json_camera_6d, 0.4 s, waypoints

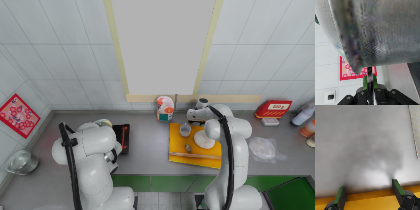R 367 198 1365, 0 68 73, 99 12 -11, 87. L -543 275 1082, -76 -45 47, 4 69 73, 12. Camera 1135, 0 -68 -73
{"right": {"position": [0.367, 0.198, 1.365], "rotation": [0.159, -0.720, 0.675, 0.987, 0.115, -0.110], "gripper": 0.087}, "left": {"position": [-0.543, 0.275, 1.082], "rotation": [0.651, -0.568, 0.503, 0.038, 0.686, 0.727], "gripper": 0.012}}

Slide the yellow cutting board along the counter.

{"right": {"position": [0.367, 0.198, 1.365], "rotation": [0.154, -0.726, 0.670, 0.988, 0.111, -0.107], "gripper": 0.087}, "left": {"position": [-0.543, 0.265, 1.070], "rotation": [0.653, -0.574, 0.495, 0.033, 0.674, 0.738], "gripper": 0.000}}
